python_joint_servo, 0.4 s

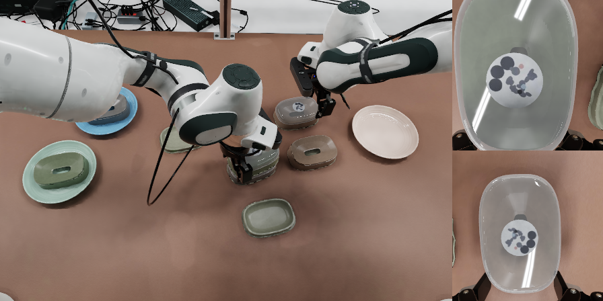R joints 7 41 16 -98 -15 137 -73, 622 -280 33, 0 0 -100, 97 23 0, 79. L joints -37 43 -22 -96 20 133 -4, 392 -23 47, 0 0 -100, -89 -45 0, 82. Camera 0 0 802, 51 0 -86, 1 -100 1
right.servo_j([0.125, 0.719, 0.278, -1.713, -0.255, 2.389, -1.277])
right.gripper.move(0.079)
left.servo_j([-0.641, 0.743, -0.381, -1.668, 0.346, 2.318, -0.067])
left.gripper.move(0.082)

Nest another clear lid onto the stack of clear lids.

right.servo_j([0.117, 0.681, 0.287, -1.732, -0.246, 2.369, -1.281])
right.gripper.move(0.070)
left.servo_j([-0.628, 0.702, -0.394, -1.690, 0.334, 2.299, -0.063])
left.gripper.move(0.074)
